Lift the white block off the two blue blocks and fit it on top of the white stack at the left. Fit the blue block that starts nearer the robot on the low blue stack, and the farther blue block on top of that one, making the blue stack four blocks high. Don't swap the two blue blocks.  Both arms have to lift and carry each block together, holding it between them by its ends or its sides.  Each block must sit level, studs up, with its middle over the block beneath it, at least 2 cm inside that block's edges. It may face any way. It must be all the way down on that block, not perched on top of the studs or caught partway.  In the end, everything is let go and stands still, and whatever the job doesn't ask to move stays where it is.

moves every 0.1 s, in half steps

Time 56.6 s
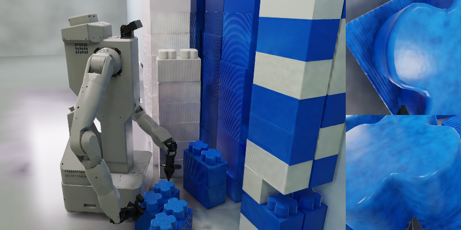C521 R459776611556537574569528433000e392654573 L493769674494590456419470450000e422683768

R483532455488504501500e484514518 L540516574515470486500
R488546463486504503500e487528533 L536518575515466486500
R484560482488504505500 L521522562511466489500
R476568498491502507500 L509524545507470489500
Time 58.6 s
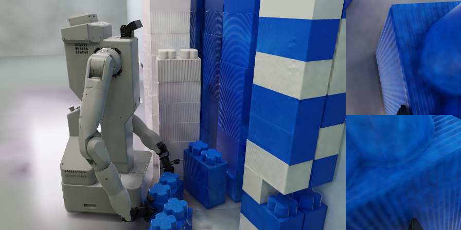C521 R475792629565539565565517426000e395672598 L500784701537578450446474420000e400681771

R489502491e492502505 L516510537510498497500
R487504495 L518508536510498497500
R483504496 L520508536512496497500
R483504494 L518508536512496497500
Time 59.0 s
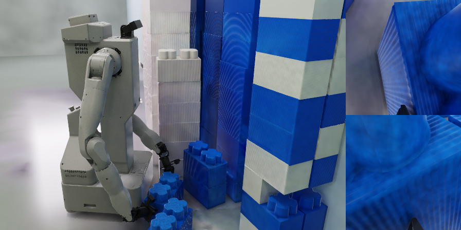C521 R476792629565538566565517426000e395672599 L501784702538579451446476419000e400681772

R485504493 L513506527508498497500
R491502495 L506504516
R498500496 L505502508
R500500496 L504500504
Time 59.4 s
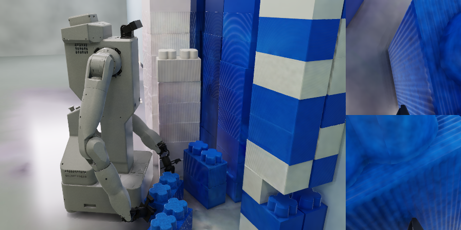C521 R475792630565539566565517426000e395672599 L501785705539579453446478419000e400681772

L504500502
hold
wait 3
R505494491501496494500 L492506499494504499500
R508490483501492488500 L484514498490508497500
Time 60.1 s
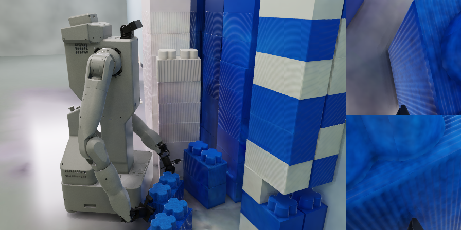C521 R472792629563537568568517429000e395672599 L501785705539578451445477420000e401681773

R514490476499492488500 L482516498487508495500
R524486479499492488500 L480518500490508497500
R521488492501496492500 L488508497494506499500
R518494498e505506512 L496502496
